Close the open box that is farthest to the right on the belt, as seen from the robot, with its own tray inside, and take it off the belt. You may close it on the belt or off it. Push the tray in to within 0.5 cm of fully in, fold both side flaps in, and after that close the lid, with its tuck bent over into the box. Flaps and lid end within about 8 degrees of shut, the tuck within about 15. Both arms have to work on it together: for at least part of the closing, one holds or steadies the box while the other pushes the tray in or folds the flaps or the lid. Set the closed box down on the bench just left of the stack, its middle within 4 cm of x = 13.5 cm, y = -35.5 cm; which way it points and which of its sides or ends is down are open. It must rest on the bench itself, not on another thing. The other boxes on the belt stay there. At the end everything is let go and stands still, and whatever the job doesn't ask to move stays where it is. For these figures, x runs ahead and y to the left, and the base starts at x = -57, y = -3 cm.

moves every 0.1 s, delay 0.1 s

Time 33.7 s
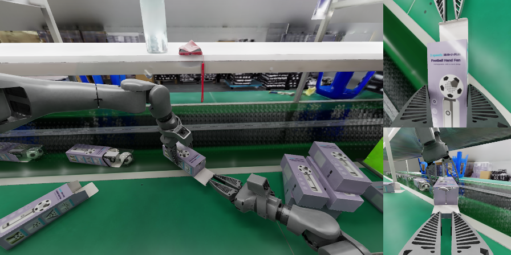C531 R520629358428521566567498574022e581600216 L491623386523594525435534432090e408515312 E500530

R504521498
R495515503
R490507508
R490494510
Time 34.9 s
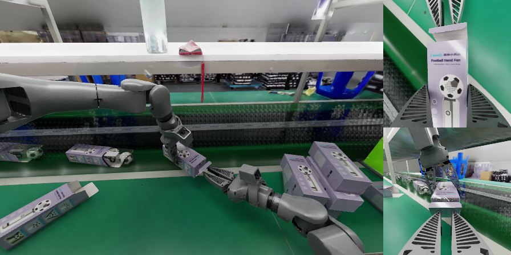C531 R514623364428521566567499574022e580602221 L491623386523594525435534432090e408515312 E500530

R492493506
R494495505
R495497504
R494498504
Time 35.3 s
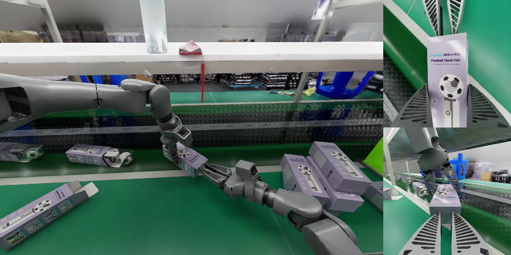C531 R511621366427521566567499574022e579603224 L491623386523594525435534432090e408515312 E500530

R494499504
R495499504
R496500504
R497501503
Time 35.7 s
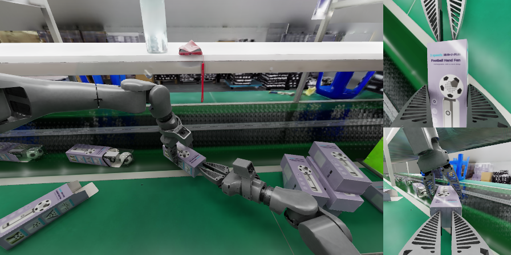C531 R509620367427520565567499574022e579603225 L491623386523594525435534432090e408515312 E500530

R498501502
hold
L501500498
L502500498
L502500498
L502500498
L502500498
R505498494 L502500498
R511495489 L501500498
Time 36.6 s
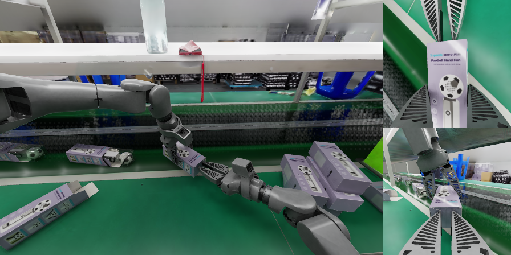C531 R509620368427520566567499574022e579603225 L491623386523594525436534432090e408515312 E500530

R519490484
R524487481
R518491485
R518489493 L502500499
